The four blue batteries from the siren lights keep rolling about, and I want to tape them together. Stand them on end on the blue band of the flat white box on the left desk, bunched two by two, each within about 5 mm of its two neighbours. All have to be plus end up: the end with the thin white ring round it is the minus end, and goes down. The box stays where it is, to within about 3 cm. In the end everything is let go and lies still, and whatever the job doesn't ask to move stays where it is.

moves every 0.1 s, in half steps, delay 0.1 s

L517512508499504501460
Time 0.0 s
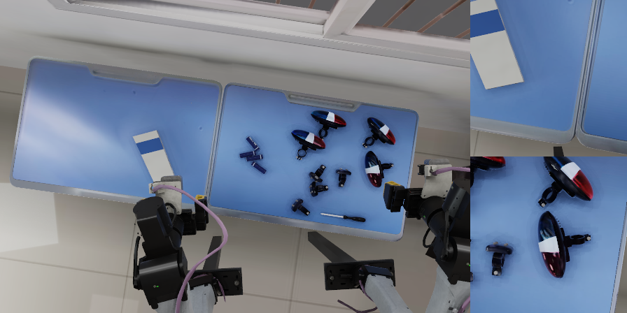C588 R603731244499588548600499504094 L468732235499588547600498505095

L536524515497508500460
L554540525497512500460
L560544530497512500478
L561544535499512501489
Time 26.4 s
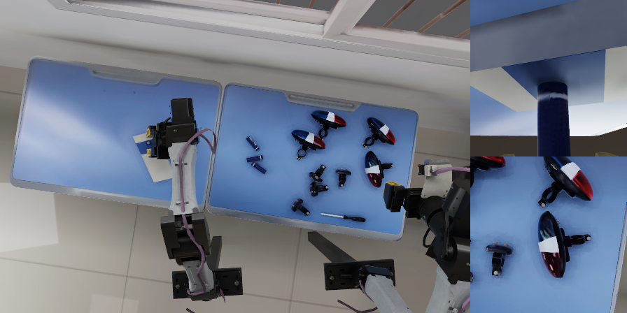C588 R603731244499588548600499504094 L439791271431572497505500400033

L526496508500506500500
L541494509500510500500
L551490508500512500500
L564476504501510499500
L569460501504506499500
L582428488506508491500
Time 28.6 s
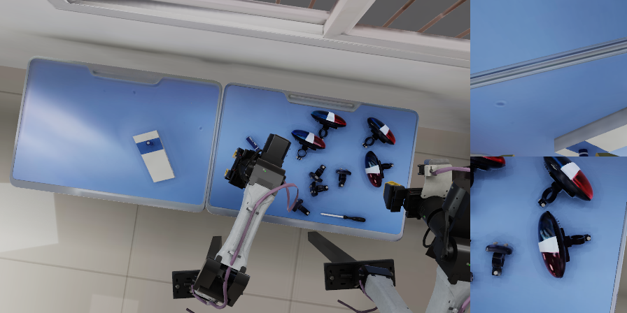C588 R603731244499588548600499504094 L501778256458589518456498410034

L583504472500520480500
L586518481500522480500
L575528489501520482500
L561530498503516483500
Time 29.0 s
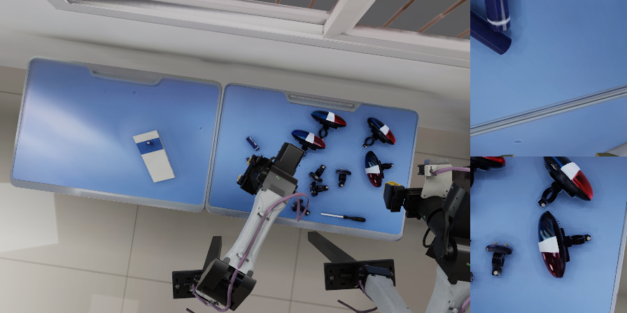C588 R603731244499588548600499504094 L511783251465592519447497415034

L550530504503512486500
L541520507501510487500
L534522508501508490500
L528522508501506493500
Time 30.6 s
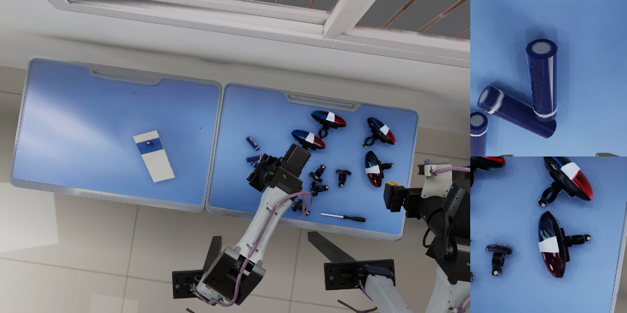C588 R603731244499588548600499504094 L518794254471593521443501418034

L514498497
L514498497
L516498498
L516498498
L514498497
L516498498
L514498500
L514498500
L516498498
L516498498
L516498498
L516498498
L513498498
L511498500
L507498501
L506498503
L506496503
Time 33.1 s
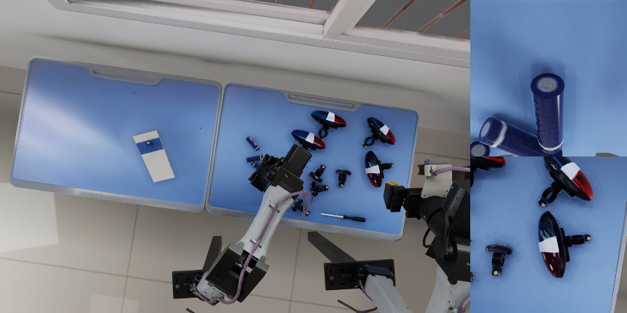C588 R603731244499588548600499504094 L519798254472594521442501418034

L504522501
L504520501
L504518501
L504520501
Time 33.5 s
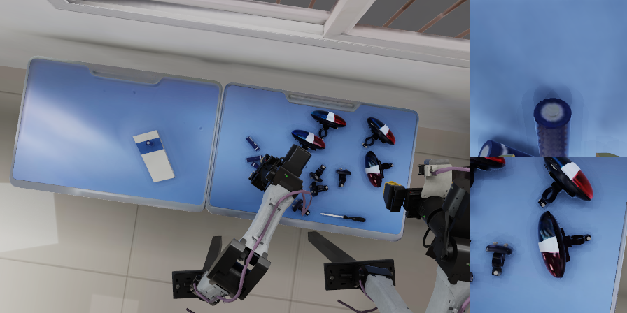C588 R603731244499588548600499504094 L519802254472594521442501419034

L504520501
L503516500
L503510500
L503504500
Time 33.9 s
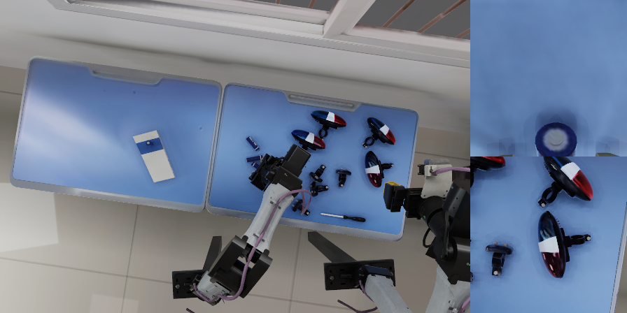C588 R603731244499588548600499504094 L519804254472594521442501419034

hold
hold
hold
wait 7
L499500499500498500474
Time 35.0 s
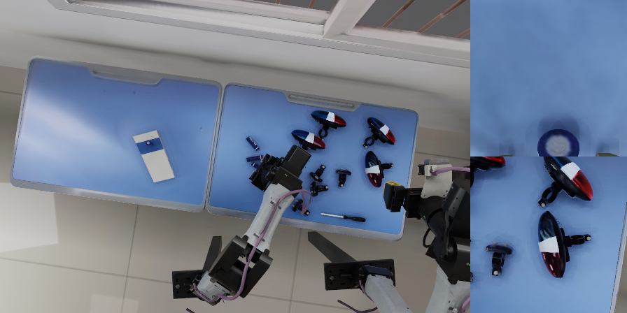C588 R603731244499588548600499504094 L520804254473594522442502419034

L499500499500498500474
L500500500500498500486
L500500500500498500495
L500500500500498500495
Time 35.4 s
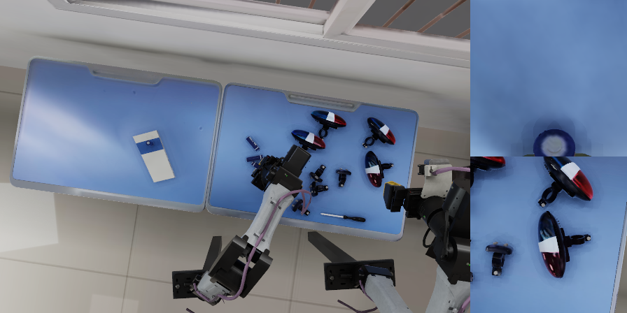C588 R603731244499588548600499504094 L520804254473594522442502419013

L499500499500498500495
L499484499497496497490
L499470499496494496490
L496444499493488490490
L496420501494482486490
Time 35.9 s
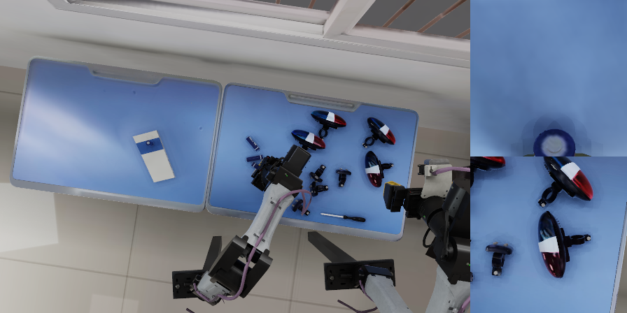C588 R603731244499588548600499504094 L520804253473594520442500418013

L477414506496470482490
L455416503494462480490
L441422501496456479490
L438428501497454477490
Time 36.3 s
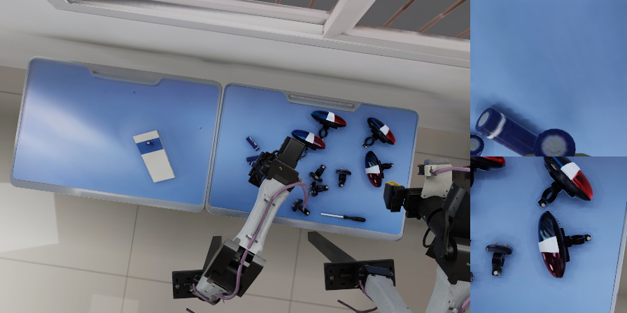C588 R603731244499588548600499504094 L515795255478597511456500410013

L438436501498454476490
L438438504500454475490
L435442506503456472490
L432444509504456470490
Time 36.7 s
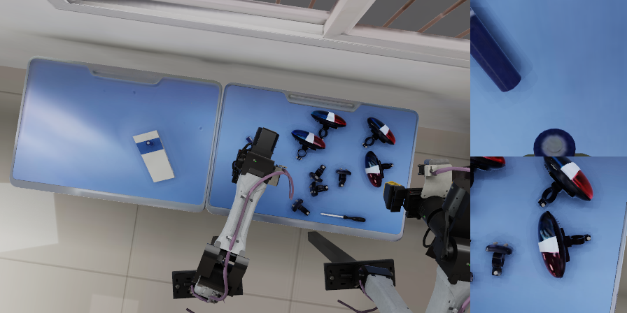C588 R603731244499588548600499504094 L503791255486599502479500402013

L428448511505460466490
L427452509507462465490
L425456508508464463490
L427460506511468463490
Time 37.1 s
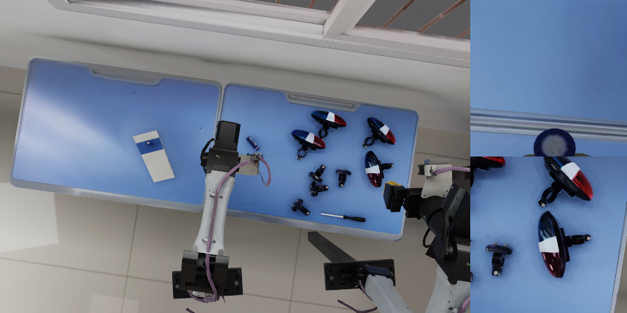C588 R603731244499588548600499504094 L489788257501600501503501400013

L453466502508480472490
L453470505511484472490
L449470509515484470490
L458470509514488474490
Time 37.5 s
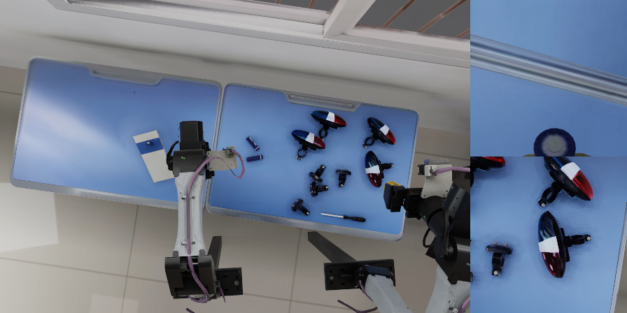C588 R603731244499588548600499504094 L479787257514599503517501401013

L442472511515484473490
L439472513518484470490
L455474515517486474490
L444476518518484473490
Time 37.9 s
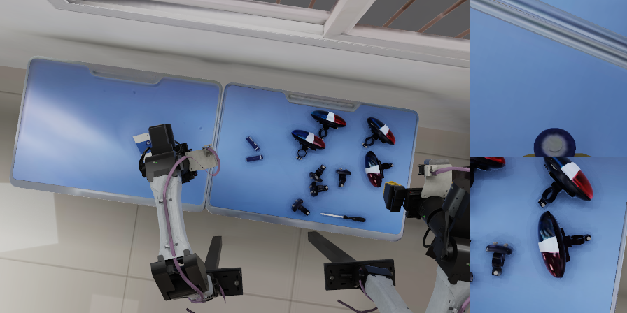C588 R603731244499588548600499504094 L469786257523597508528501404013

L441478523521484470490
L455478523520490474490
L442478522521486473490
L438476523525486469490
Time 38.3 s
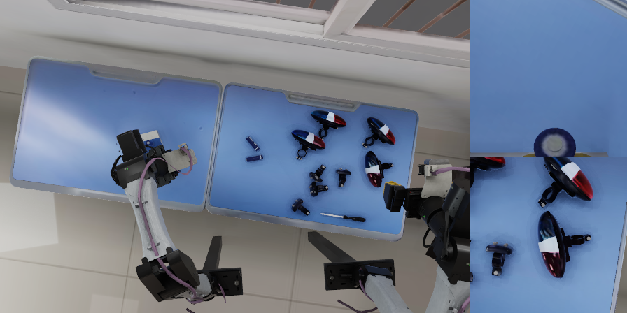C588 R603731244499588548600499504094 L457786258534593517539502408013

L456474522521490473490
L449476518522488471490
L448472516524488467490
L441470518529486461490
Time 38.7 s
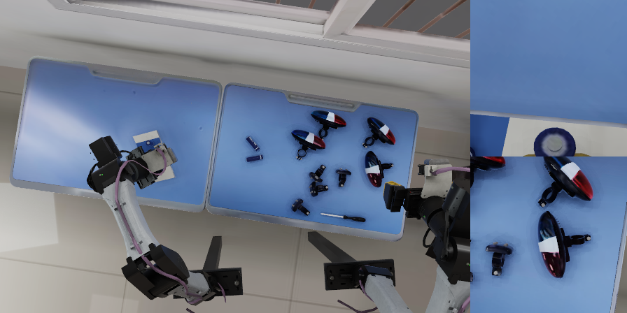C588 R603731244499588548600499504094 L448786260542587526547504412013

L432472515531484460490
L439470511532486459490
L451466513535490459490
L461464517539492457490
